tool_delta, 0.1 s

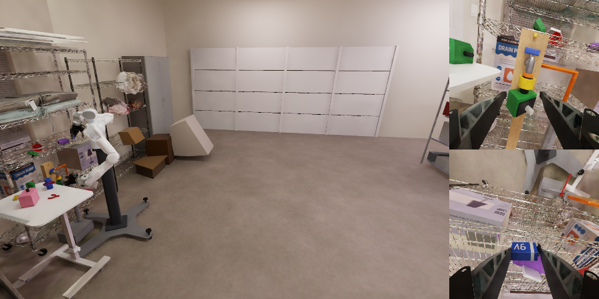R -1680 788 2474, -38 93 -5, 3 -5 -100, 46. L -1527 1058 1983, -98 4 19, 18 -22 96, 66. Camera 1026, 0 35 94, 100 0 0

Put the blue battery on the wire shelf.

R490467503505496505454 L505500504492503514501
